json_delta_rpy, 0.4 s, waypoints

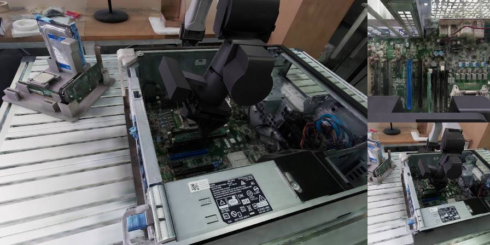R 404 142 67, 18 -28 -94, -85 -53 0, 19. Camera 723 143 398, -69 -11 -71, -27 96 11

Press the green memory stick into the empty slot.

{"arm": {"position": {"x": 5.6, "y": -14.9, "z": -2.1}, "rotation": {"roll": 0.7, "pitch": -2.3, "yaw": 0.6}}}
